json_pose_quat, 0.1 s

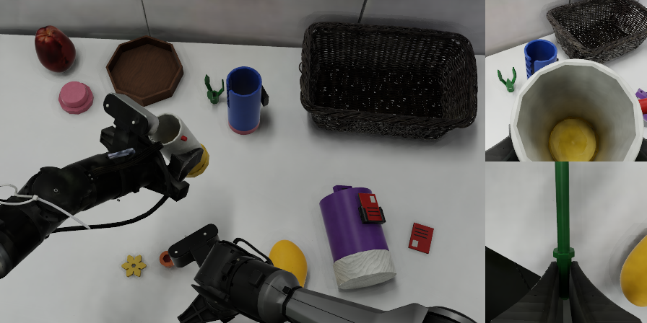R 183 19 73, 4 2 -100, 60 -80 1, 9. L 356 93 236, 63 -56 -54, -58 -80 15, 48. Camera 16 -16 951, 41 3 -91, 7 -100 0
{"right": {"position": [0.183, 0.019, 0.073], "rotation": [0.001, -0.948, -0.316, -0.023], "gripper": 0.009}, "left": {"position": [0.356, 0.093, 0.236], "rotation": [0.209, 0.845, -0.239, 0.430], "gripper": 0.048}}

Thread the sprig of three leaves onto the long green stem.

{"right": {"position": [0.183, 0.025, 0.081], "rotation": [0.012, -0.948, -0.316, -0.032], "gripper": 0.000}, "left": {"position": [0.372, 0.068, 0.225], "rotation": [0.205, 0.836, -0.291, 0.418], "gripper": 0.037}}
